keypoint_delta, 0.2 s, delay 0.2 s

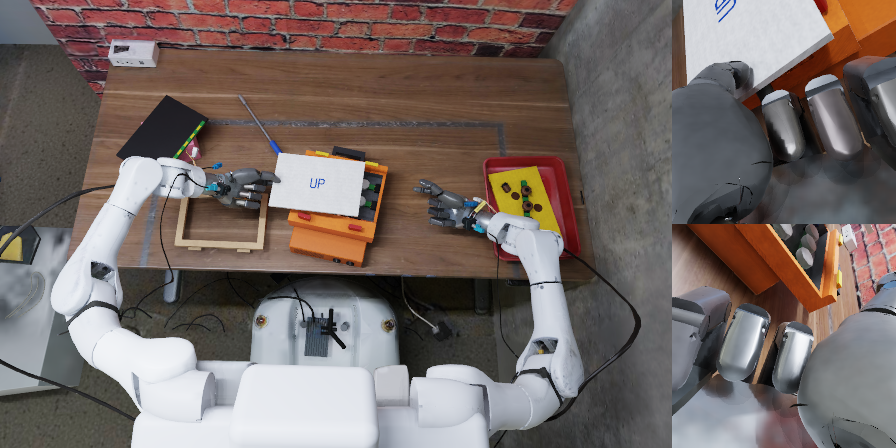R 232 1175 489, -93 -6 35, -1 -98 -20, 91, tips -33 -105 249, -33 -214 250, -3 -137 150, 18 -140 143, 34 -152 127. L -137 1145 504, 100 8 3, -7 99 -8, 5, tips -39 159 232, -40 170 232, -19 146 142, 0 150 132, 19 159 122. Camera 1306, 1 95 32, 100 -1 0

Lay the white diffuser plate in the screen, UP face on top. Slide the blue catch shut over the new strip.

R499497500503511499502500510t500499500 L517496515498506489499516487t500500500
